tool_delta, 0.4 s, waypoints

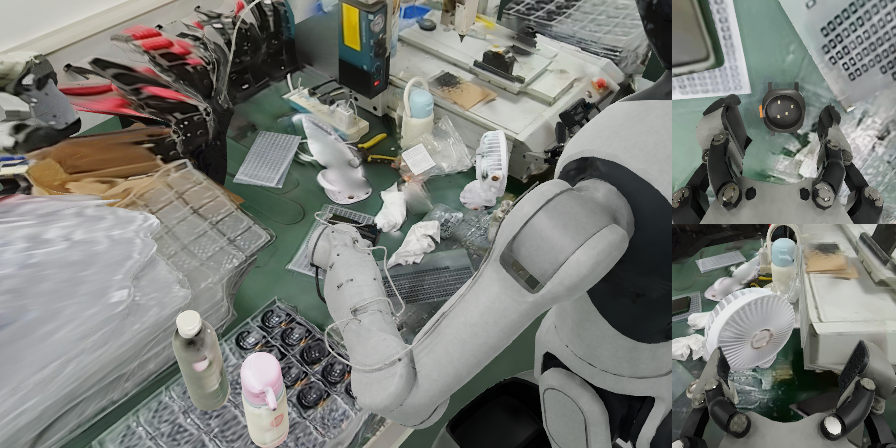R 456 879 1091, -69 25 68, 70 -1 71, 120. L 36 1058 803, 13 93 35, 90 4 -44, 75. Camera 1075, 0 72 69, 100 0 0

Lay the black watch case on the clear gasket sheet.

L498502509500500500499
